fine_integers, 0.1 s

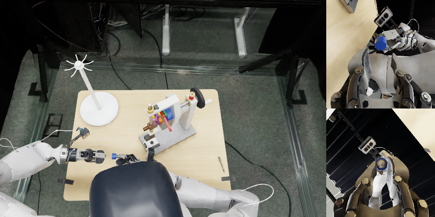R 321 118 161, 56 79 -26, -61 18 -77, 16. L 323 187 174, 1 -97 -22, -12 -22 97, 37. Camera 17 -44 1255, 44 -3 -90, -1 -100 2
32062,11798,16081,-14844,10848,188,1558,32262,18654,17391,17938,-1012,968,3686

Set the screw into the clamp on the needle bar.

32062,11797,16057,-14846,10841,188,0,32370,17849,17226,17946,-1003,973,3730
